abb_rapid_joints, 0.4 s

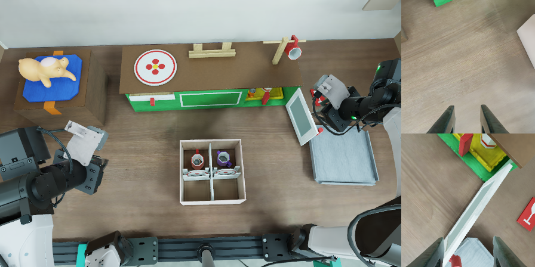R joints -22 92 76 -55 -23 -65, 358 -321 181, 42 25 -87, 70 -70 13, 36. L joints 18 57 62 -72 20 38, 214 261 230, 46 -20 -87, -40 -92 0, 19. Camera 68 28 791, 35 -1 -94, -3 -100 0
T_ROB_R: MoveAbsJ [-22.1,92.0,76.3,-54.8,-23.3,-64.9], vmax, fine, tool0;
T_ROB_R: g_MoveTo 35.5;
T_ROB_L: MoveAbsJ [18.1,56.9,61.6,-71.7,20.1,38.5], vmax, fine, tool0;
T_ROB_L: g_MoveTo 19.1;

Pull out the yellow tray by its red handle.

T_ROB_R: MoveAbsJ [-11.9,86.4,62.7,-33.6,-19.4,-34.7], vmax, fine, tool0;
T_ROB_L: g_MoveTo 20.1;
